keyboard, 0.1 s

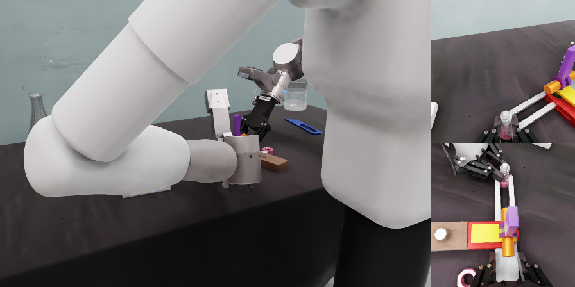R 83 340 963, -46 77 -45, -70 1 72, 33. L -22 342 857, -23 34 91, 97 0 24, 16. Camera 366, 0 34 94, 100 0 0

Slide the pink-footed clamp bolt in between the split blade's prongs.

R> x33 L> d1 w1 x3
